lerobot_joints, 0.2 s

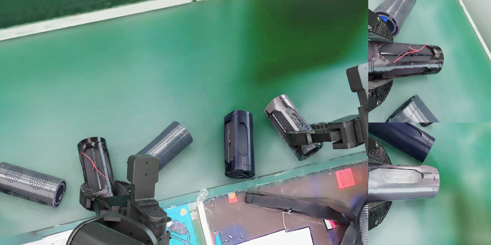R joints -20 -27 4 -54 -15 41 44, 473 -343 37, 43 47 -77, 20 -88 -43, 55. L joints -28 12 -66 -67 53 26 65, 470 103 43, 68 32 -66, -3 -89 -46, 61. Camera 156 15 976, 40 -12 -91, -28 -96 0
{"right_j1.pos": -20.2, "right_j2.pos": -27.2, "right_j3.pos": 3.7, "right_j4.pos": -53.5, "right_j5.pos": -15.4, "right_j6.pos": 41.3, "right_j7.pos": 44.1, "right_grip.pos": 52, "left_j1.pos": -27.9, "left_j2.pos": 12.3, "left_j3.pos": -66.2, "left_j4.pos": -67.1, "left_j5.pos": 53.1, "left_j6.pos": 26.2, "left_j7.pos": 64.8, "left_grip.pos": 58}

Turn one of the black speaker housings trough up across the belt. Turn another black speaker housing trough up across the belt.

{"right_j1.pos": -20.7, "right_j2.pos": -27.2, "right_j3.pos": 3.9, "right_j4.pos": -52.9, "right_j5.pos": -15.4, "right_j6.pos": 41.1, "right_j7.pos": 44.3, "right_grip.pos": 40, "left_j1.pos": -28.6, "left_j2.pos": 12.7, "left_j3.pos": -67.4, "left_j4.pos": -66.9, "left_j5.pos": 53.9, "left_j6.pos": 25.8, "left_j7.pos": 65.2, "left_grip.pos": 40}
